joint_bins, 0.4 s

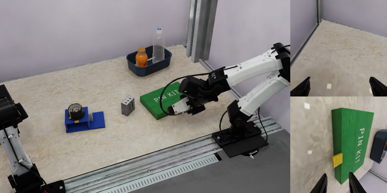R joints 65 56 27 -34 32 -43, 171 -240 77, 63 13 -76, 75 12 65, 37. L joints 14 90 22 44 13 -10, 384 451 82, 92 -1 -40, 9 -97 24, 94. Camera -643 245 909, 72 -27 -64, -36 -93 -1

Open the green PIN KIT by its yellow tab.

128 128 128 128 128 129 98 128 128 128 128 128 128 255
